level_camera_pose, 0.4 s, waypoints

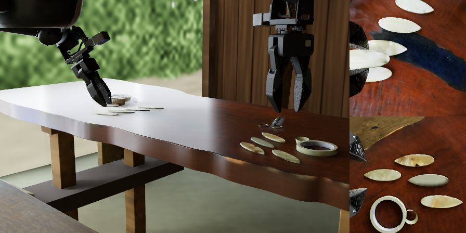R 252 186 920, 1 100 -2, 93 0 36, 43. L -232 267 1406, 51 84 -20, -32 -3 -95, 29. Camera 300, 0 22 98, 100 0 0
R563546480501600498593500536043 L442567601551584480468497405029

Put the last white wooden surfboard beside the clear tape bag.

R563547480501600498593500536043 L427564609548586482465500406024
